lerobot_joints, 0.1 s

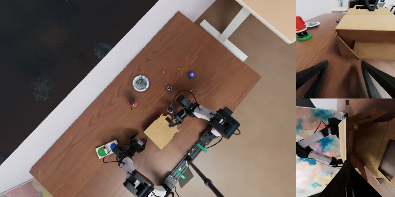R joints 1 97 30 -1 -74 22, 250 -90 93, 11 96 -27, -2 -27 -96, 3. L joints 0 124 59 -22 68 87, 336 103 28, 4 -93 -38, -100 -4 -1, 75. Camera 358 -5 1345, 10 -9 -99, -75 -66 -1
{"right_j1.pos": 0.9, "right_j2.pos": 97.2, "right_j3.pos": 30.4, "right_j4.pos": -1.4, "right_j5.pos": -73.7, "right_j6.pos": 22.2, "right_grip.pos": 3, "left_j1.pos": 0.2, "left_j2.pos": 123.6, "left_j3.pos": 58.9, "left_j4.pos": -21.8, "left_j5.pos": 68.1, "left_j6.pos": 87.2, "left_grip.pos": 78}

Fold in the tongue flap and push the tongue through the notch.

{"right_j1.pos": 0.9, "right_j2.pos": 97.2, "right_j3.pos": 30.4, "right_j4.pos": -1.4, "right_j5.pos": -73.7, "right_j6.pos": 22.2, "right_grip.pos": 0, "left_j1.pos": -0.8, "left_j2.pos": 121.3, "left_j3.pos": 57.6, "left_j4.pos": -21.5, "left_j5.pos": 69.4, "left_j6.pos": 85.7, "left_grip.pos": 79}
